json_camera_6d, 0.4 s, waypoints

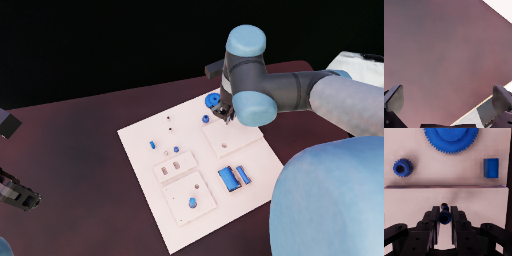R 107 -36 807, 0 47 88, 89 -40 21, 11. L -285 95 448, 2 44 90, 89 40 -22, 85. Camera 759, 0 -48 -88
{"right": {"position": [0.107, -0.036, 0.807], "rotation": [-0.451, -0.786, 0.422, 0.892, -0.397, 0.214], "gripper": 0.011}, "left": {"position": [-0.285, 0.095, 0.448], "rotation": [0.458, -0.801, 0.385, 0.889, 0.404, -0.218], "gripper": 0.085}}

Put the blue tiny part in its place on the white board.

{"right": {"position": [0.032, 0.080, 0.748], "rotation": [-0.452, -0.786, 0.422, 0.892, -0.398, 0.215], "gripper": 0.000}, "left": {"position": [-0.285, 0.095, 0.448], "rotation": [0.458, -0.801, 0.385, 0.889, 0.403, -0.218], "gripper": 0.085}}
